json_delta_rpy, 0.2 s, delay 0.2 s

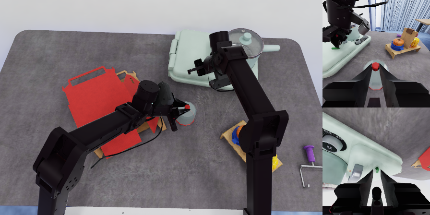R 582 -191 113, 50 19 -84, -36 93 -1, 21. L 396 -117 117, 22 -89 -40, -97 -24 0, 19. Camera 0 2 850, 48 -4 -88, -2 -100 3

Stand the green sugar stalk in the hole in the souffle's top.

{"right": {"position": {"x": 0.3, "y": 0.0, "z": 0.5}}, "left": {"grip": 0.00}}
